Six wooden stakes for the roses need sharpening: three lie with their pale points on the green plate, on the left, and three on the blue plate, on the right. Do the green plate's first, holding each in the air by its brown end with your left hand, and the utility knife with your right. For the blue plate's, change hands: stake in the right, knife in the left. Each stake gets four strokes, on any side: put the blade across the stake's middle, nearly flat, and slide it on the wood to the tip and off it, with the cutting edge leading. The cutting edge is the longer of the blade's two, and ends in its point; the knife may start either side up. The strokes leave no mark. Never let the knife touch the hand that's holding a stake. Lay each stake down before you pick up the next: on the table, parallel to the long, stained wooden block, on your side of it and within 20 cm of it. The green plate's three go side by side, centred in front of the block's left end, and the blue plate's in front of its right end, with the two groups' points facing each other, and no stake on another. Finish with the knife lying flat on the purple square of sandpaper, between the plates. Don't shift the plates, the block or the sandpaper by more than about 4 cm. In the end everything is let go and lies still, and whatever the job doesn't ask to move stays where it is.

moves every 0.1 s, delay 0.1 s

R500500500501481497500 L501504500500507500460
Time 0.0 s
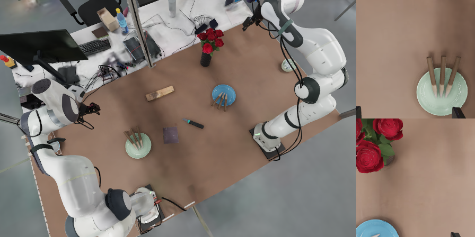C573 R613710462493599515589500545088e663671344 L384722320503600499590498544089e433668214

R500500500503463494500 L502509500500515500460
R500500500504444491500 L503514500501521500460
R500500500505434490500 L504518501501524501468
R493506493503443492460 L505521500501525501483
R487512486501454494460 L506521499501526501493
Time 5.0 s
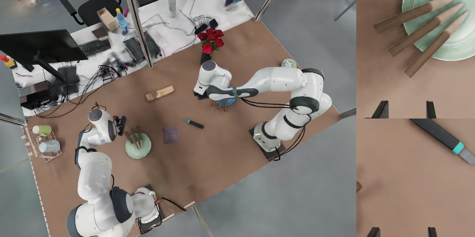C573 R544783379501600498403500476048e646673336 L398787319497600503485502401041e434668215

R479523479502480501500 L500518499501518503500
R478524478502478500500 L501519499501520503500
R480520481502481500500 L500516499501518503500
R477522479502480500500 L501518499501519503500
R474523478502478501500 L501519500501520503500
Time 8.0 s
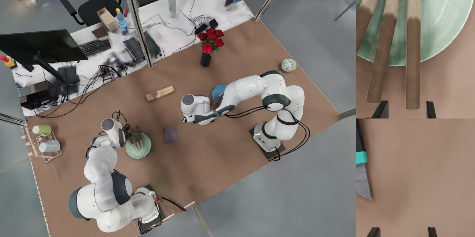C573 R519819350502600499457500410048e620690345 L401813319494599509422501438041e431672228

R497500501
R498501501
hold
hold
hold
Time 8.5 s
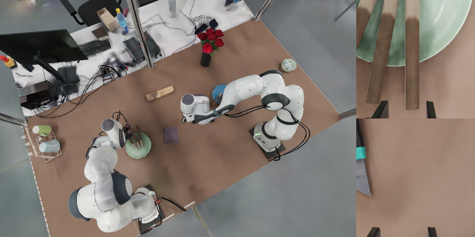C573 R518819350501600499457500410048e620691346 L401813319494599509421500439041e431672229

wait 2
R513500503501497500500
R524500507501494500500
R539501510500492500500
R549499512500491500500e533477506
R551496511501491500500e536476505
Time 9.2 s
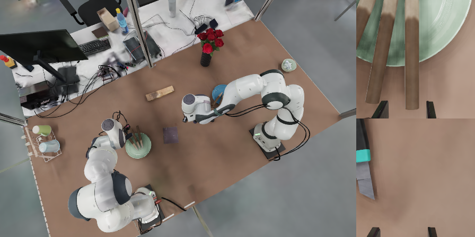C573 R521821352501600499460499408048e621690347 L401813319494599509421500439041e431672229

R549493510501491500500
R544493508502492500500
R539493506502492500500
R535494504502493500500e526483499
R530494503502494500500e523487502
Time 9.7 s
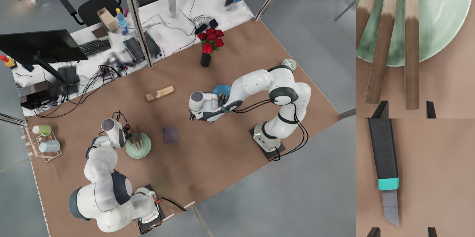C573 R533821355500600498467498406048e629686351 L401813319494599509421500439041e431672229

R526495504501495500500
R524496506501496500500
R523497505502495500500
R523497504502494500500e517491502
R524496503503494499500e519491504
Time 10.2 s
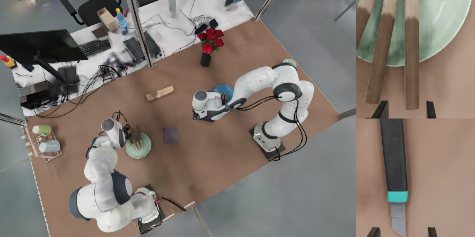C573 R537821356500600498472498404048e633684354 L401813319494599509421500439041e431672229

R522496503502495499500
R519499503502498499500
R516501501
R514502499
R513501499
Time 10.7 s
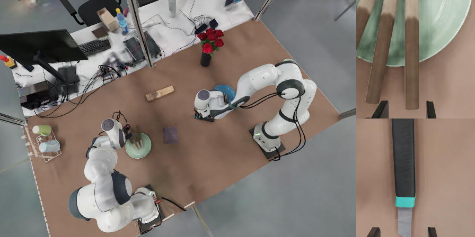C573 R540819357499600499476498403048e637683356 L401813319494599509421500439041e431672229

R513501499
R511500500
R508498502
R505496503
R503496503
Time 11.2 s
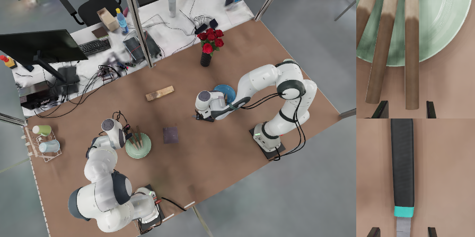C573 R542820356500600499476499403048e637683356 L401813319494599509421500439041e431672229

R501498502
hold
hold
R498501499
R498501499
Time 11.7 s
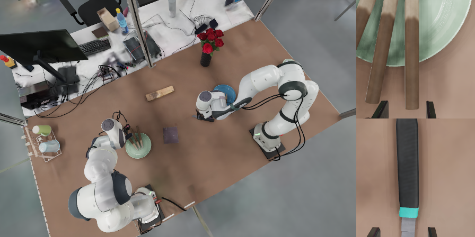C573 R543819357500600501476501403048e638682354 L401813319494599509421500439041e431672229

R498501499
R498501499
R498501499
R498501499
R498501499
R499501499
R498501499
R498501499
R498501499
R498501499
R498501499
R500504498
R501507498
R502509498e500508516
R502509498e501509519
R503509498
R504510499
R505510500
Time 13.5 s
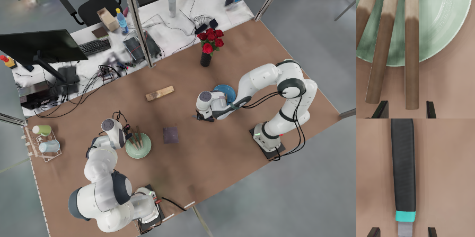C573 R544822356500600499475499403048e638684358 L401813319494599509421500439041e431672229

R504508500e503509519
R504508500e504510520
R505509499
R507510499
R508509499
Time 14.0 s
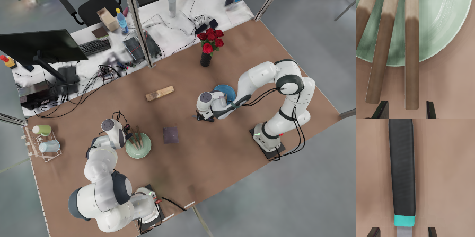C573 R544825356499600499475498403048e638686363 L401813319494599509421500439041e431672229

R507508499e503508515
R507508500e504509515
R508509500
R508509500
R508509500
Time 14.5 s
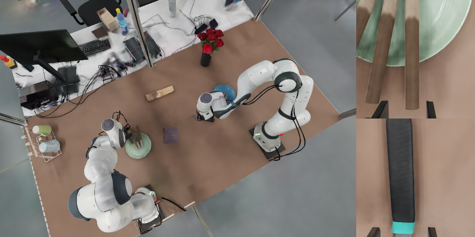C573 R545828356499600498475498403048e638689367 L401813319494599509421500439041e431672229

R507509500502498499500
R507510500502498499500e501509512
R506509501502498499500e502509513
R506510501
R505510501
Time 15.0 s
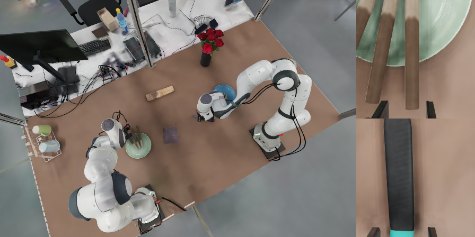C573 R546831355499600498475498403048e638691369 L401813319494599509421500439041e431672229

R504510502
R503507503503499499500
R502507504503499499500
R501507504503499500500e500508509
R501507504503498500500e499509509
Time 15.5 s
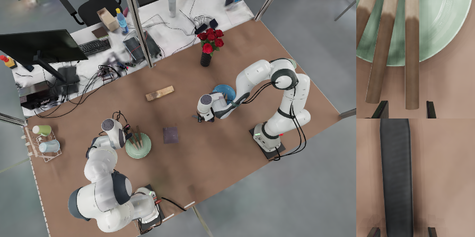C573 R547833355500600497475497403048e638693371 L401813319494599509421500439041e431672228

R501507503503498500500
R500507504
R500506504
R500506505
R500506505
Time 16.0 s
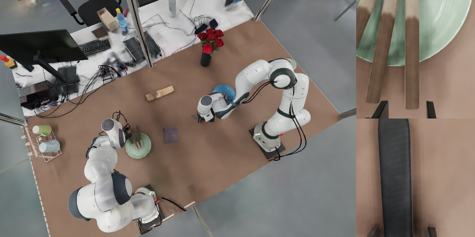C573 R547836354500600498476498403048e637695373 L401813319494599509421500439041e431672228

R499506505
R499506504
R500500500500500500500
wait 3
R500499500
R500497500
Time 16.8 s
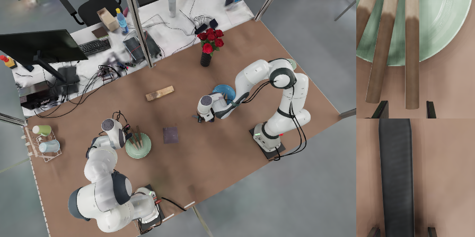C573 R547836355500600498475498403048e637695374 L401813319494599509421500439041e431672228

R500497500501500500460
R501498501501499500460
R502499502502499499460
R502499502502499499470
R503500502502499499474
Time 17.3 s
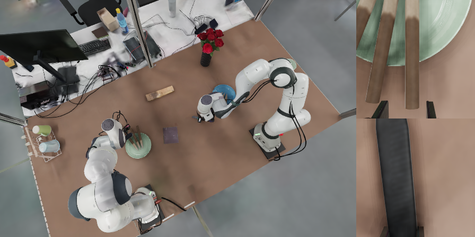C573 R547835354499600496475496403026e638695374 L401813319494599509421500439041e431672228

R502500502502499499474
R502500502502499499474
R502500502
hold
hold
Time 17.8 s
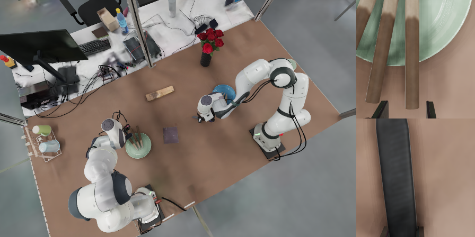C573 R547835354500600498476498403026e638695374 L401813319494599509421500439041e431672228

hold
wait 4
R500485500 L499504500
R500470500 L497509501
R500466501 L497510501
R501461502500507500490 L496516502
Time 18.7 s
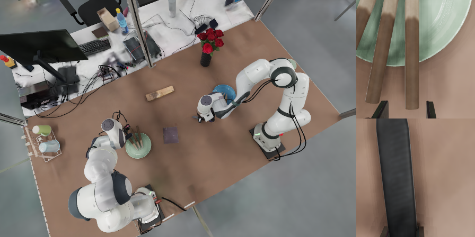C573 R547833354500600498476498403026e639695374 L401813319494599509421500439041e431672229

R504460502500513499490 L494522502
R506463501500519499490e517473477 L493527503
R507466501501524499490e515473474 L493531504
R507470500501527499490 L494531505
R508473500501528499490 L495531505e483513524
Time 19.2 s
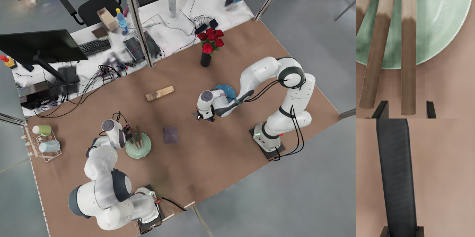C573 R545819355499600497454497411026e644689370 L400817318494599508421500438041e429673231

R509475501501529499490 L495528506e482512522
R508474502502529499490 L495526506
R509481502502520499490 L496520507
R508482502502519499490 L498518508
R507483502501518499490 L500517509
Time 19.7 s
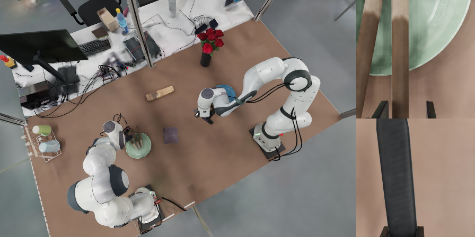C573 R545813355499600498430498428026e646684365 L399822318493599508421499439041e426675235

R506484502501518499490 L501516509
R505487502501513499490 L500516509e486509513
R504487502501512499490 L500515509e484509512
R503486502501512500490 L499515509
R502485503501513500490 L498515509
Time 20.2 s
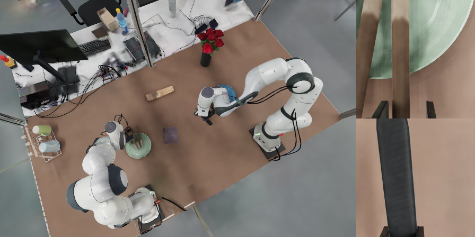C573 R545810356500600498419499442026e647681361 L399824318493599507421499439041e425676235

R501483504501514500490 L499515509
R501485504501512500490 L501515510
R500487503501508500490 L502514510
R500489502501505500490 L501513510
R500490501500503500490 L501512510
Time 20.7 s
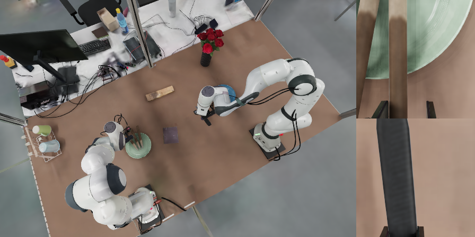C573 R546807357500600499412499452026e648680359 L399825317493599508421499439041e424676236

R500491501 L501512510
R499491501 L501511508
R500492501 L500509506
R500494501 L499505503
R501497501
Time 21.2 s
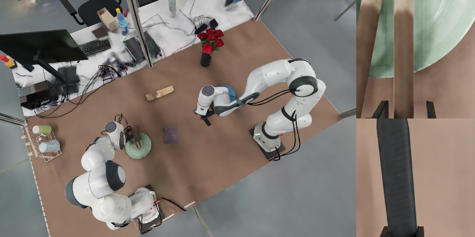C573 R545805357500600499411499455026e648679357 L399828320494599509421501439041e422678239

L499498499
R501502500 L500496498
R501503500 L501496498
R501503499 L501496498
R501503499 L500496497
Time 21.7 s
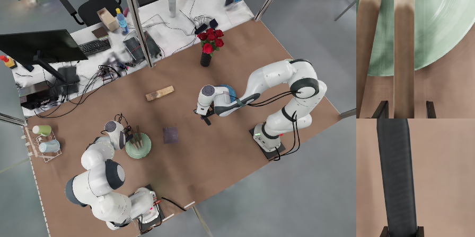C573 R545804357500600500411500454026e649678355 L399829320494599509421501439041e421679240

R501503498 L500496497
R500503498 L500496497
R500502498 L500496497
R499502498 L500496497
R498501498 L500497497
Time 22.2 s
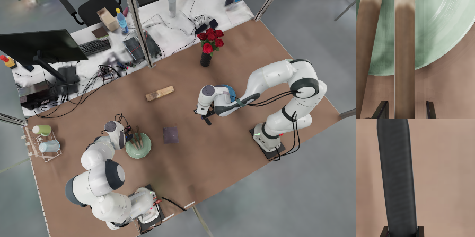C573 R546805357500600500411500454026e649678355 L399828321494599509421501439041e421679240

R498501499 L501498496
R498501499 L501500496
R498501499 L501500496
R498501499 L500501498
R498501499
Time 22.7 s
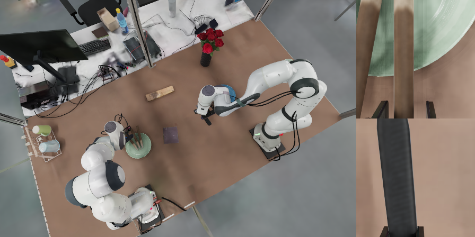C573 R546805357500600500411500454026e649678355 L399828320494599509421501439041e422678239

R498501499
R498501499
R498500500
hold
L500500501500500500460
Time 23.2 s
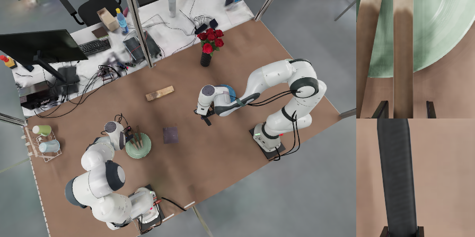C573 R546805357500600498411499454026e649678356 L399828320494599509421500439041e422678239

L500500501500500500460
L500500501500500500460
L500500501500500500474
L500500501500500500482
L500500501500500500482
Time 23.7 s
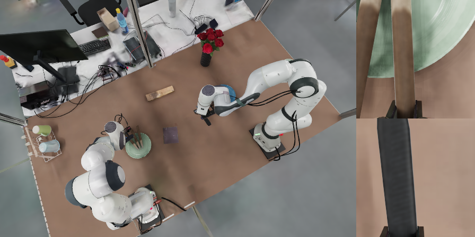C573 R546805357500600498411499454026e648678356 L399828320494599509421500439019e422678238

L500500501500500500482
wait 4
R498497503501508499490 L500485501
R497495505500515497490 L500470501
R497495504500516497490 L501467501
R496493504500520495490 L508460500500492499490
R496492502499523493490 L515459498499485498490
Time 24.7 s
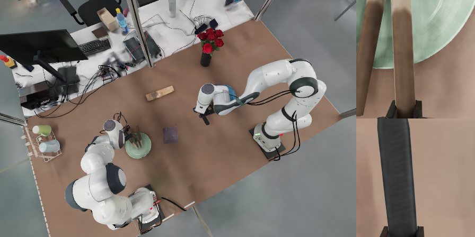C573 R545804359500600499406499465026e648678356 L399822320493599508422499438019e424676235

R494489503499526492490 L526462498499478497490
R493488504499528492490 L536466499499474497490
R491487505498529492490 L545474501499473497490
R491487505498529492490 L550480501499472496490
R490487506497529492490 L552487501500472496490
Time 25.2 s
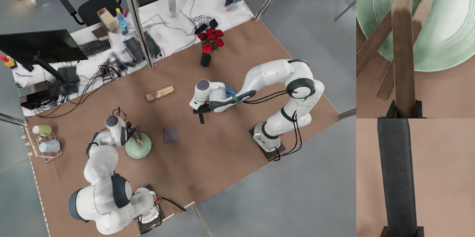C573 R543800363506600498400506496026e645679356 L408809320492600504442499418019e431671226

R489487506497529492490 L551491502500472495490
R489487506497529492490 L551495502500472495490
R489487506497529492490 L551497501500472495490
R488487506497529492490 L551498502500472495490
R488487506497529492490 L551497502500472495490
